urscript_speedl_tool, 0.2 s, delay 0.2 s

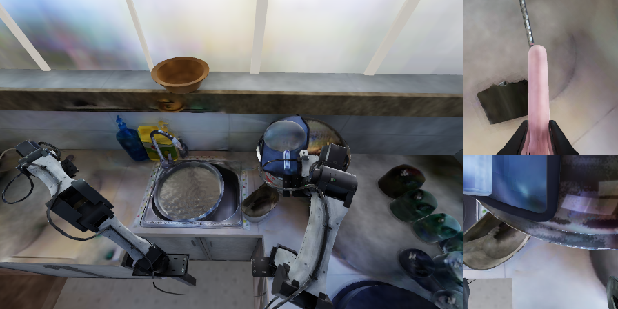R 230 573 313, -1 88 47, 100 2 -2, 98. L -683 695 421, -36 88 30, 66 1 75, 14. Camera 887, 0 79 62, 100 0 0

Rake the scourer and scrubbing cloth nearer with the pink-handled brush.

speedl(in_tool([0.000, 0.000, 0.000, 0.00, 0.00, 0.00]), a=5) # right
rq_move(0) # right
speedl(in_tool([0.043, 0.035, 0.100, -0.02, 0.04, -0.02]), a=5) # left
rq_move(255) # left
